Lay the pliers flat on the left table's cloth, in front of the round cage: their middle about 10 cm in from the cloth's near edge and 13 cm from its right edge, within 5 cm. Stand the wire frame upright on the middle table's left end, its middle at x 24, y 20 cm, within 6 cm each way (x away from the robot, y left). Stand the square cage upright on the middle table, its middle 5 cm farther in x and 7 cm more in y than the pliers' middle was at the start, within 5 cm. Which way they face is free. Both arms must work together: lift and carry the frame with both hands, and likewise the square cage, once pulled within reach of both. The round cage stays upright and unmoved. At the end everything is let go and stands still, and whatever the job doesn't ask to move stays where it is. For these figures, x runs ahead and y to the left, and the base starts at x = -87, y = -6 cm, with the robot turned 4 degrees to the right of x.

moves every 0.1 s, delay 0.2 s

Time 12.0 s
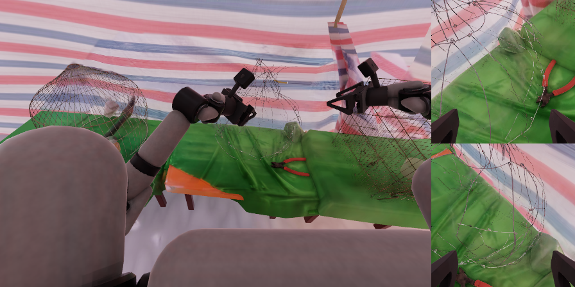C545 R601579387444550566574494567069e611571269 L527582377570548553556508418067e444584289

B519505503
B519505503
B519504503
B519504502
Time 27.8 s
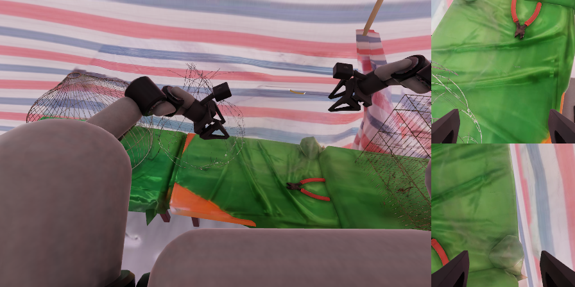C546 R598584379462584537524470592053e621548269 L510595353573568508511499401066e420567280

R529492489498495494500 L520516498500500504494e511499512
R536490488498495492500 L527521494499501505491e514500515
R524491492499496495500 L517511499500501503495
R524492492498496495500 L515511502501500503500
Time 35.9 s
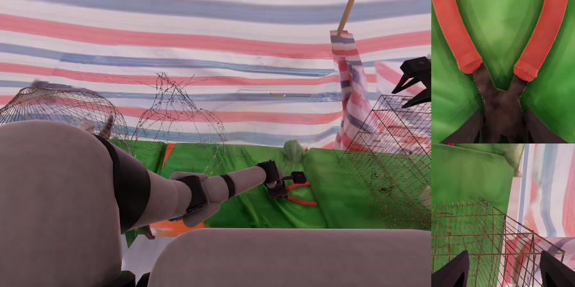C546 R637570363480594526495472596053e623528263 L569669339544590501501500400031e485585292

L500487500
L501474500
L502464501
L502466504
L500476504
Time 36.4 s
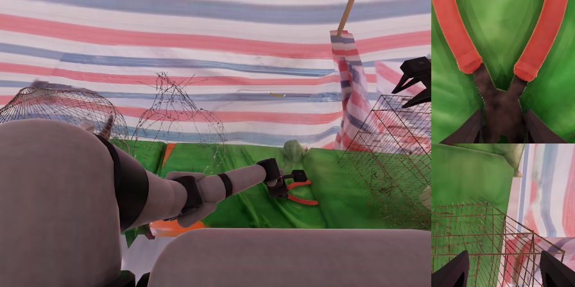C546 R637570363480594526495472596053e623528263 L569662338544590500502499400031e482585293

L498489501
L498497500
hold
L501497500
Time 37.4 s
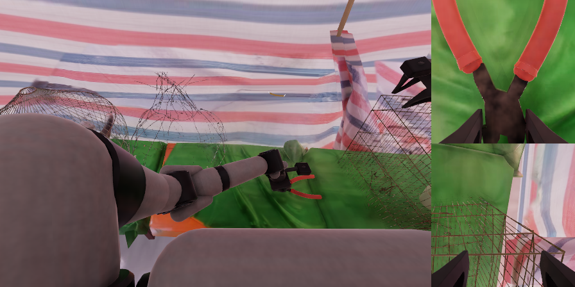C546 R637570363480594526495472596053e623528263 L569656339544590501502500400031e480583294

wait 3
L494500498
L489500496
L476502492
L464505489
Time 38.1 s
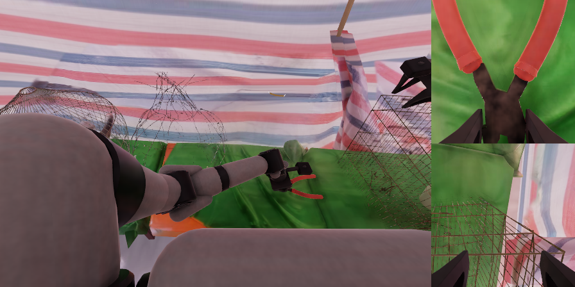C546 R637570363480594526495472596053e623528263 L569655338545589501501500400031e478583294

L468506492
L467506494
L467502491501499502490
L463502488
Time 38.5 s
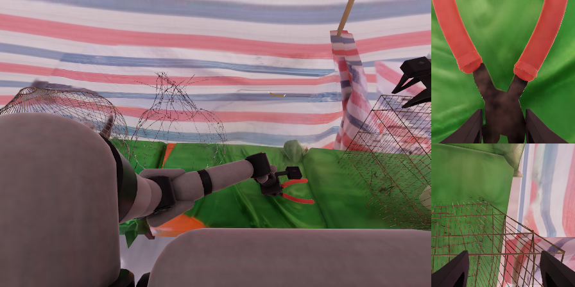C546 R637570363480594526495472596053e623528263 L558656334544590500501499400031e467584292

L472505494
L471505495
L469502491
L463502488
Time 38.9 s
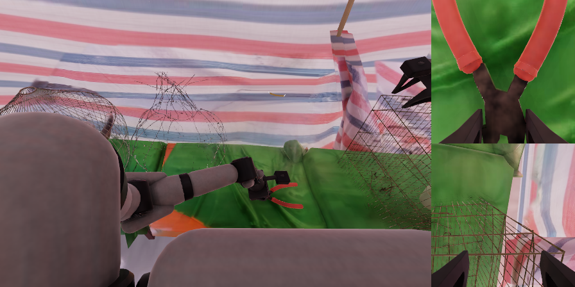C546 R637570363480594526495472596053e623528263 L547656329543590500502499400031e456583289

L471506493
L474505492500500501490
L473501488
L466502486
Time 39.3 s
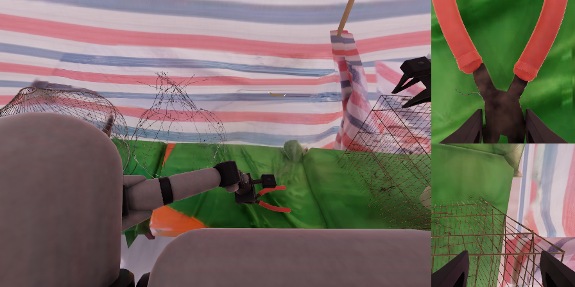C546 R637570363480594526495472596053e623528263 L535656326542591500502499400031e445580285

L471505493500499502490
L473504491
L473501488
L464503486501500501490
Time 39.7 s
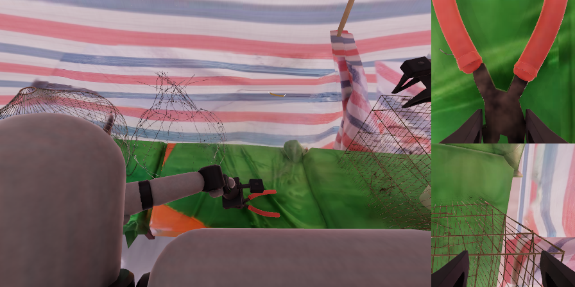C546 R637570363480594526495472596053e623528263 L524656321541591499501499400031e436576281

L470506491
L474503490
L473500489
L464503486
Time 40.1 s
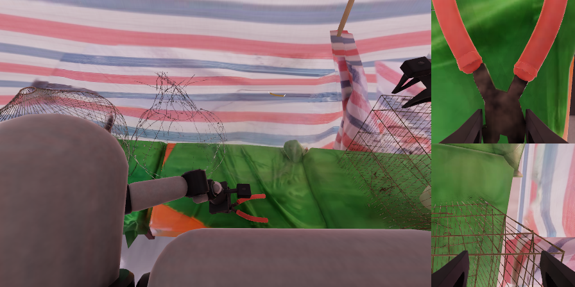C546 R637570363480594526495472596053e623528263 L513657317540592500501500400031e428570276

L471506490
L474504491499497501490
L473501490500496500490
L463503487500495501490
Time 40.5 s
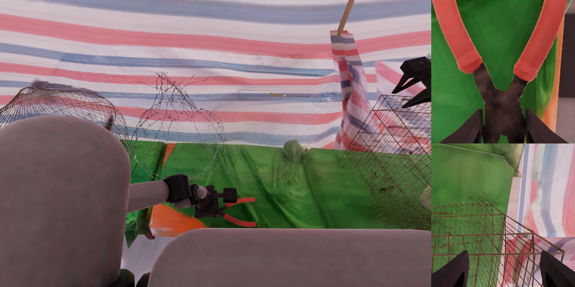C546 R637570363480594526495472596053e623528263 L502657314539592500501500400031e423565272

L470504491500496502490
L473502494500494501490
L472500496501492500490
L461502493500490501490
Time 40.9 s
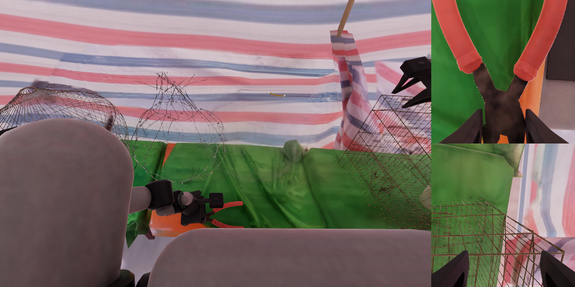C546 R637570363480594526495472596053e623528263 L491657309539592502508499400031e417558266

L470503494499493502490
L473502495500493502490
L471500496501490501490
L460501494500488502490
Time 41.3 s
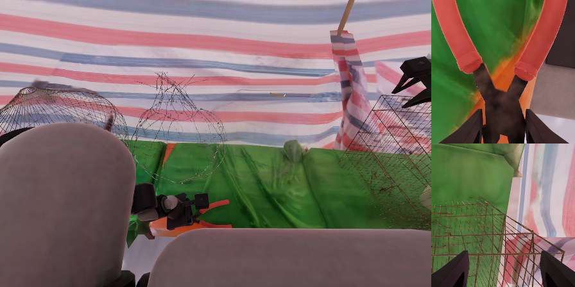C546 R637570363480594526495472596053e623528263 L480658307537593505517498402031e414552262

L470503495499492502490
L472502496500492501490
L468501496501489501490
L457502494500488503490
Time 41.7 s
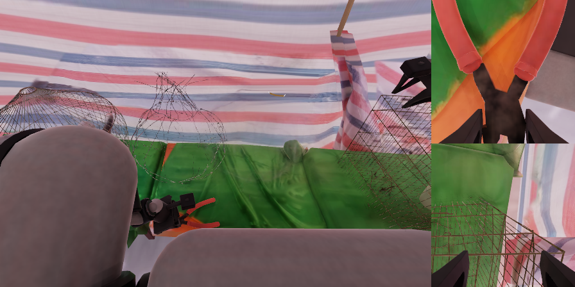C546 R637570363480594526495472596053e623528263 L469657306535593509531497405031e412546259

L469502496500492502490
L470502497500492502490
L467501495500490501490
L458502494500488502490
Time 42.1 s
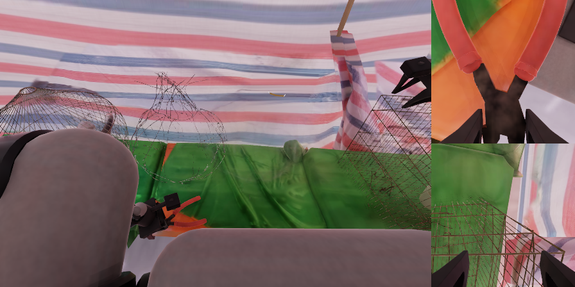C546 R637570363480594526495472596053e623528263 L458658304532594512542498409031e411541256

L466502496500491503490
L470501496500492503490
L469500497501490502490
L458501495501488503490
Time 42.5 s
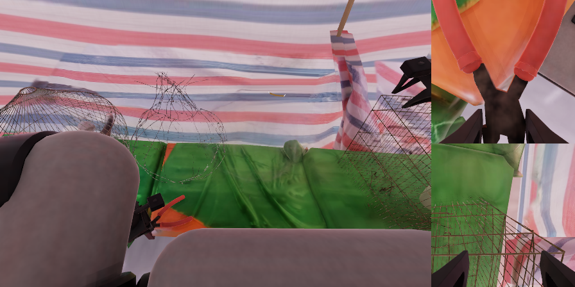C546 R637570363480594526495472596053e623528263 L446658302529595515554497416031e411537255

L465502495500492503490
L469502499500492501490
L467501504502489500490
L460502503502488501490
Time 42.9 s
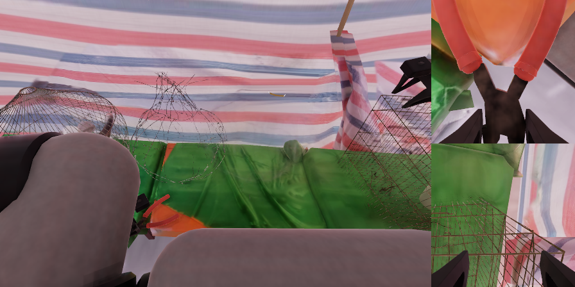C546 R637570363480594526495472596053e623528263 L435658301525595519564498423031e411534254

L457503505501488501490
L460503511503488499490
L462503515504489499490
L478503508502494499490
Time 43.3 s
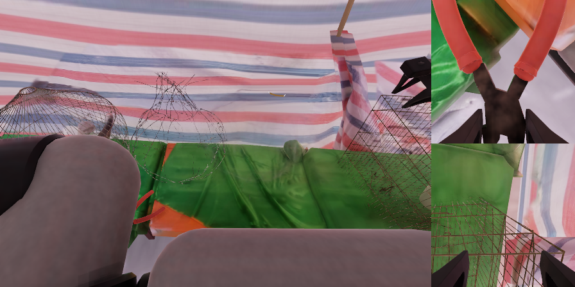C546 R637570363480594526495472596053e623528263 L421659303522594525576499435031e410534254

L481505508502494499490
L476505514503491497490
L464505520505488498490
L475503511503493499490
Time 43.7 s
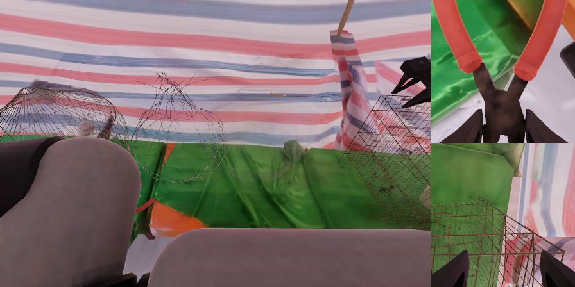C546 R637570363480594526495472596053e623528263 L410661309521593531584499446031e410537255

L479507511502495499490
L478514513502493498490
L473514515503492499490
L479519512502495499490
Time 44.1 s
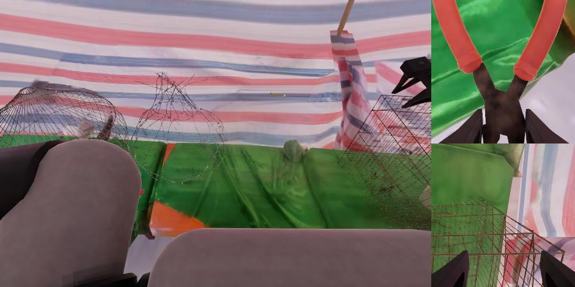C546 R637570363480594526495472596053e623528263 L401662315520591536589499454031e410542256

L483524512502497499490
L489524509
L494522504
L494518503
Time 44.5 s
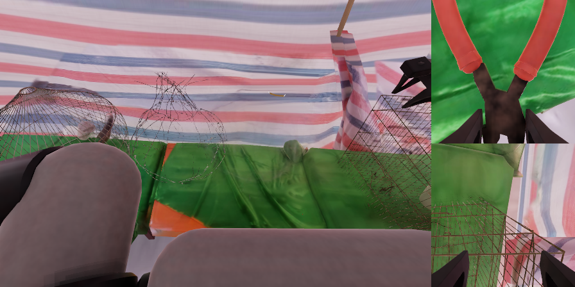C546 R637570363480594526495472596053e623528263 L392670321518590540592499460031e412554258

L494515502
L495512501
L495509500
L495508499
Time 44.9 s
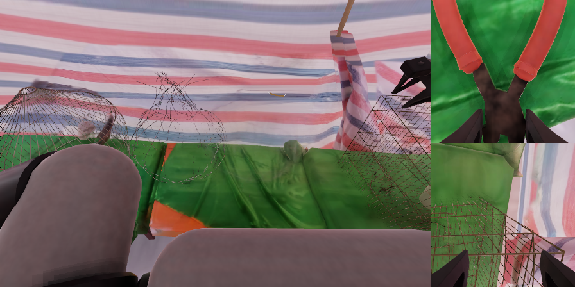C546 R637570363480594526495472596053e623528263 L392676323519590540592499460031e414562259

L495508498
L495508498
L496507498
L496505498
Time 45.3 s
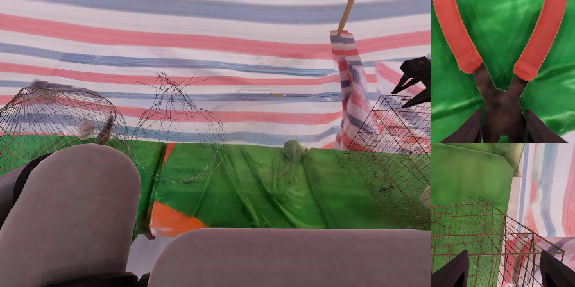C546 R637570363480594526495472596053e623528263 L391679324519590540592499460031e416566260

L496504498
L496502497
L496500497
L495500498
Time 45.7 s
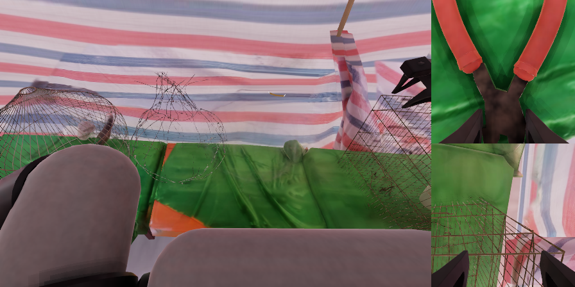C546 R637570363480594526495472596053e623528263 L391681324519590540592499460031e417568261

L495500498
L495499498
L497499498
L497500499
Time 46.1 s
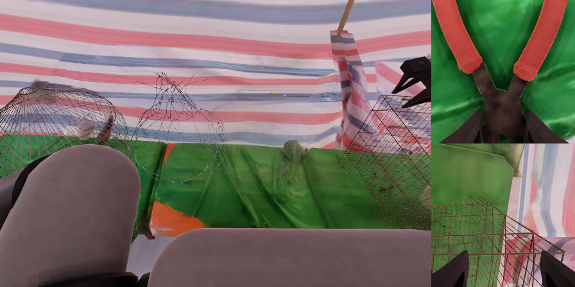C546 R637570363480594526495472596053e623528263 L391681324519590540592499460031e417568261

L497499499
L498499500
hold
hold
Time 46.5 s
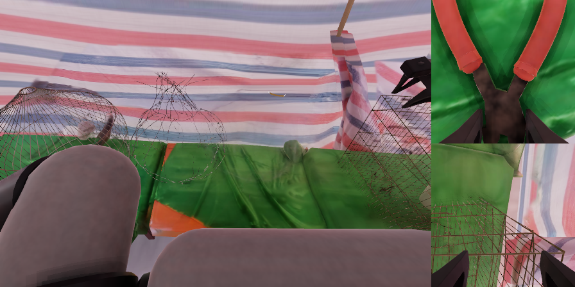C546 R637570363480594526495472596053e623528263 L390681323518590540592499460031e417568261

hold
L500500500500500500524
L500500500500500500524
L500500500500500500521
L500500499500500500505
hold
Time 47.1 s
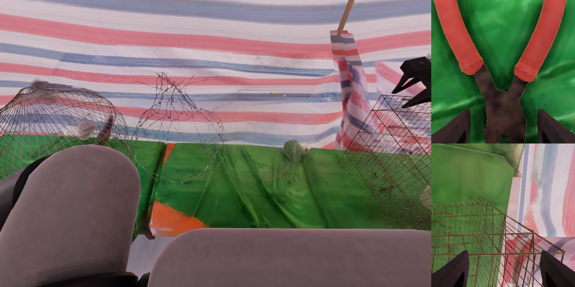C546 R637570363480594526495472596053e623528263 L390681324518590541592499460051e417568261

hold
L501501499
L502498498
L503494496
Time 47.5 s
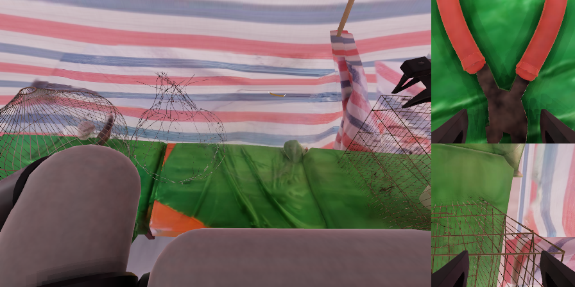C546 R637570363480594526495472596053e623528263 L390681323518590541592500460054e416567260

L504484494
L504478491
L509473490
L512471490500501501500
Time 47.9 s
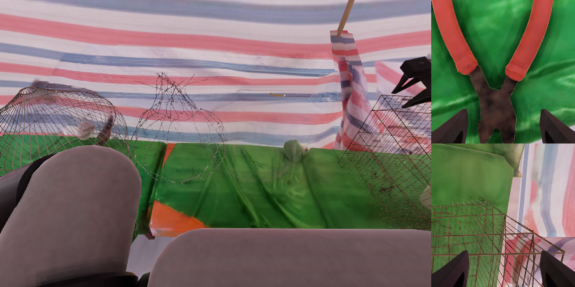C546 R637570363480594526495472596053e623528263 L392677322519589541591499460054e414562259

L523476493502504499500
L526480497504505499500
L525486498503504499500
Re499494499 L527491498503505498500
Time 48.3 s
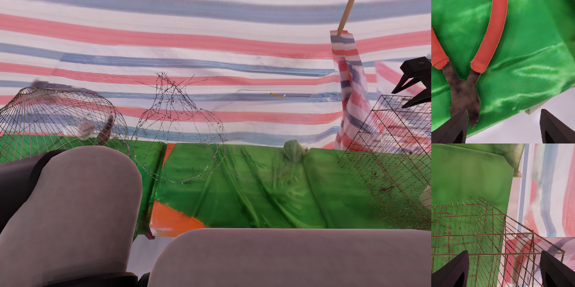C546 R637570363480594526495472596053e623528263 L400669318521589541590498456054e411551256

Re499494499 L530491500504506498500
R500497501 L535492499503507498500
R501497501 L523494499502504499500
L522493501503504499500
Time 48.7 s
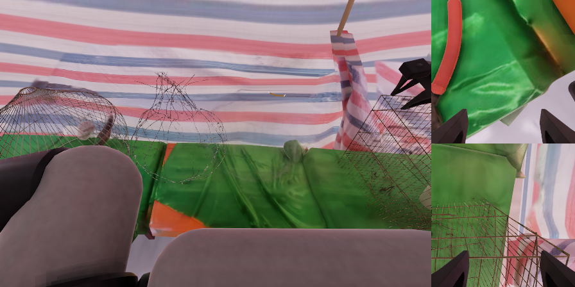C546 R637570363480594526495473596053e622527263 L415665316529586542586496448054e410546255

L527493500504506499500
L538493498504507498500
L525495500502504499500
L524494500502504499500
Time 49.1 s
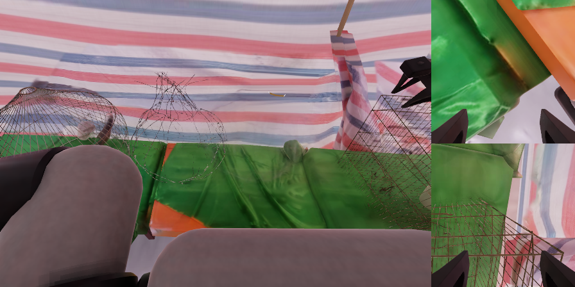C546 R637570363480594526495472596053e622527263 L426664315534584543582497442054e410545255

L527493500504506499500
L538493498504507497500
L525496498502504498500
L526496499502504498500
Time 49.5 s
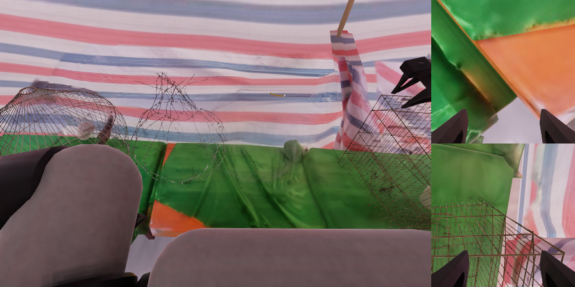C546 R637570363480594526495472596053e622527263 L436662314538582544578497437054e410545255

L531495499503506498500
L540493498504507497500
L527495500503505498500
L525496499502504499500
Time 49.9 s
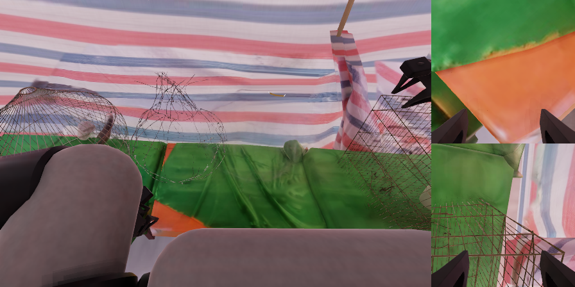C546 R637570363480594526495472596053e622527263 L449660313545578544572497431054e411546254

L530496498502506499500
L540494497503507497500
Re499494500 L527495500503504498500
Re498494500 L525496499502504499500
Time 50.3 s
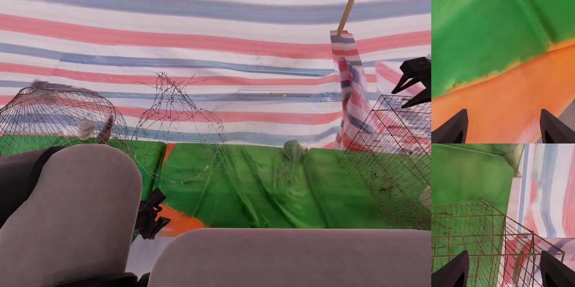C546 R637570363480594526495472596053e622526263 L461658312551575542566498425054e411548255

R499496502 L531496498502506499500
R499495502 L540494498503507497500
L527495501502504498500
L525496503502504499500
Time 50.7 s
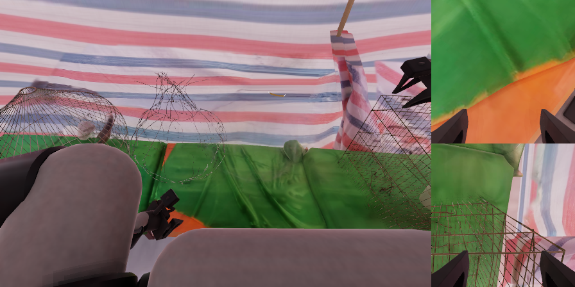C546 R637570363480594526495472596053e622525263 L471657311555573541561498421054e411550255

L530496505502505500500
L540493507502506498500
L527494506502504499500
L524495508501504500500
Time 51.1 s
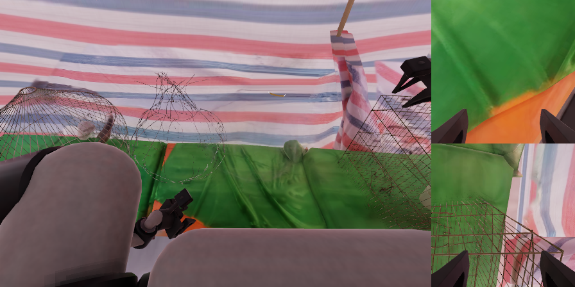C546 R637570363480594526495472596053e622525263 L482655312559571539556499417054e413555256

L528496511500504500500
L538492515501505498500
L529493510501505498500
L526494510501505499500
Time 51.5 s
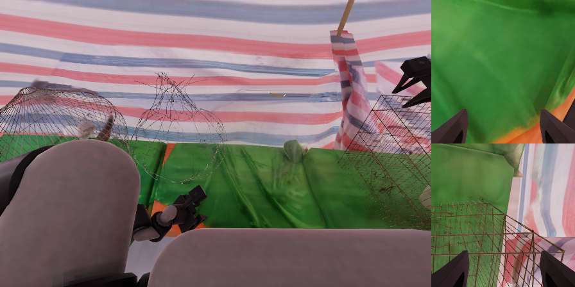C546 R637570363480595526495472596053e622525263 L493654314561570536552499415054e415560258

L528495513501505501500
L537492517502505499500e513524509
L526493513502504499500e509517505
L525494510501504499500
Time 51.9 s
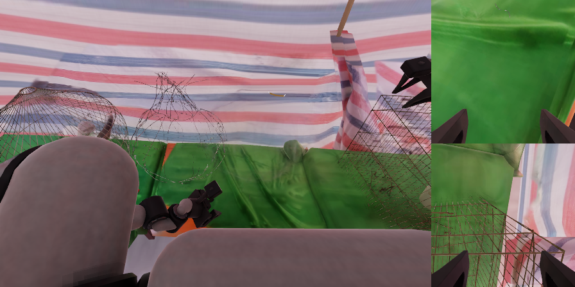C546 R637570363480595526495472596053e622525263 L505653318564569533546499411054e418566261

L530496506499505500500
L538492512500506499500
L525492511501504500500
L522489511501503501500
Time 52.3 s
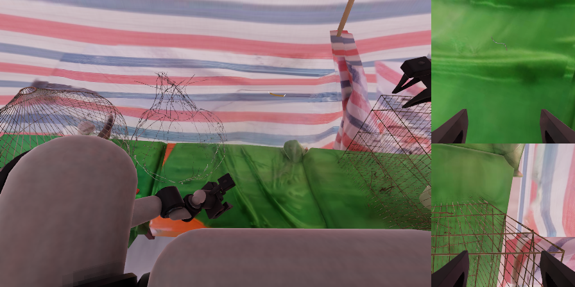C546 R637570363480595526495472596053e622525263 L515650323567568530541500409054e422573265

L524486511501504503500
L532479514502505502500
L530474515503505502500
L527472514503504503500
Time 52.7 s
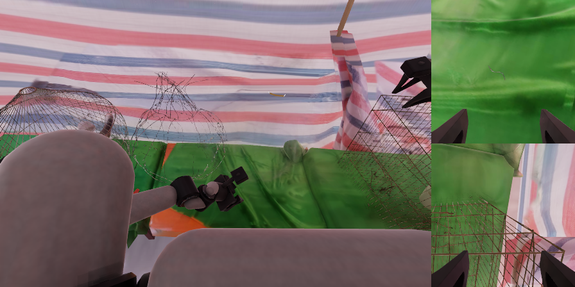C546 R637570363480595526495472596053e622525263 L526645328567569527537502407054e428576271

Re498495500 L526470513503504503500
Re498494500 L519479508502503502500
R500497501 L518479507501503502500
R500496501 L519477507501503504500
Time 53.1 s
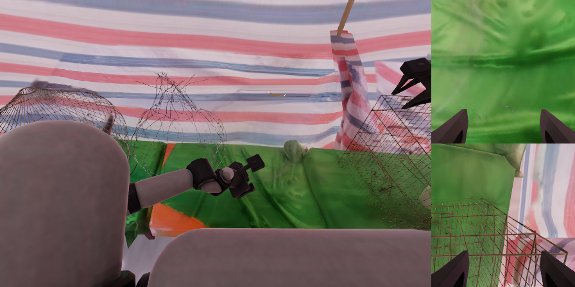C546 R637571363480595525495473596053e622525264 L534637333565571527533506406054e433577277

L525469512502504503500
L520476508502503502500
L518478507502503502500
L518477510502503504500
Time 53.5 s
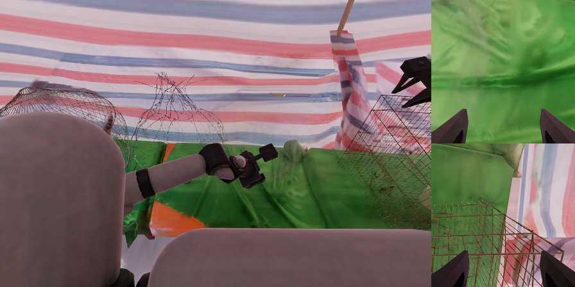C546 R637570363480594526495472596053e621524264 L543627337564572526528510405054e440576285

L524470512502503504500
L519477507502503502500
L518479507501503502500
L517478511501503504500
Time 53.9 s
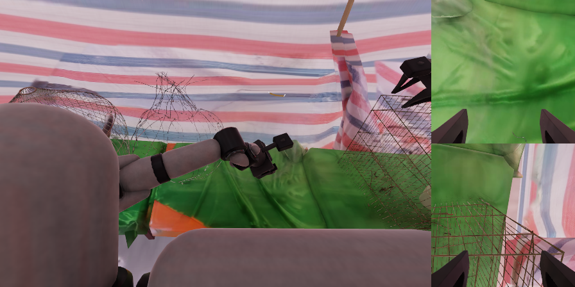C546 R637570363480594526495472596053e621524264 L549619340561575526525513404054e446574291

L525468513503503504500
L519474508503503502500e519492514
L518478506501503502500
L517479510501502504500
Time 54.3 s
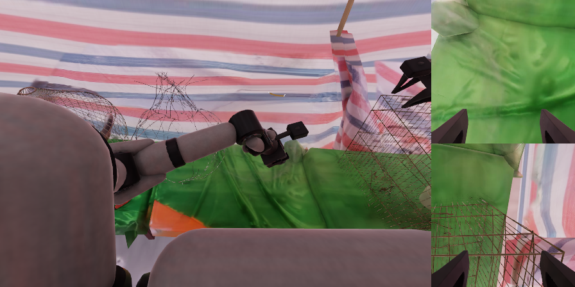C546 R637570363480594526495472596053e621524264 L558609344559576526520517403054e454569298

L523471513503503504500
L519474509503503502500
L517476507502503503500
L517477510502502505500
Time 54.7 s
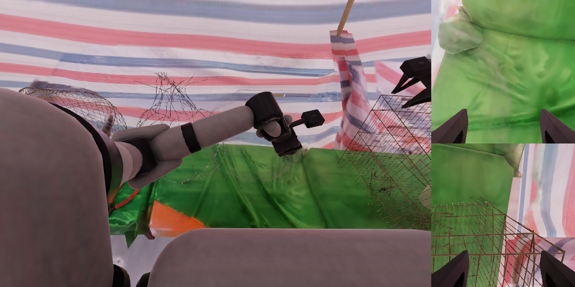C546 R637570363480594526495472596053e621524264 L563602347557578525517519403054e461565303

L522470513503503504500
L519474508503503502500
L516477508503502503500
L517477510502502504500
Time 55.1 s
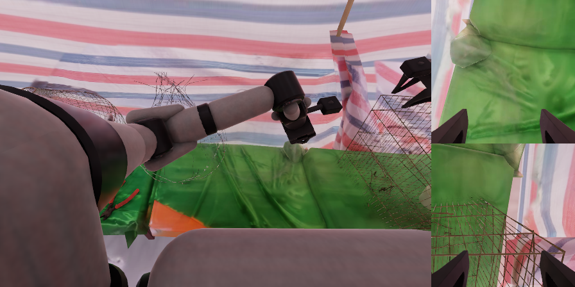C546 R637570363480594526495472596053e621524264 L571592351554580525512522403054e471556307

L520472512503503504500
L519474507503503503500
L515480505502502503500
L513483506502502502500
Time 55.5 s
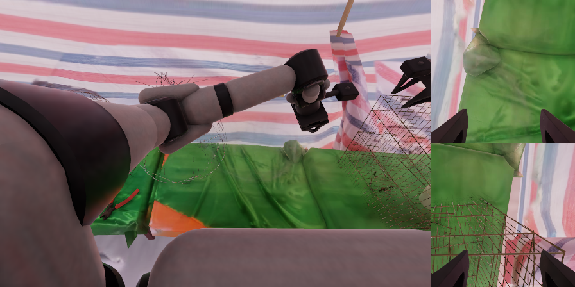C546 R637570363480594526495472596053e621524264 L576586355551582525509524403054e477548310

L512483507502502502500
L511485504
L509488503502501501500
L508490502
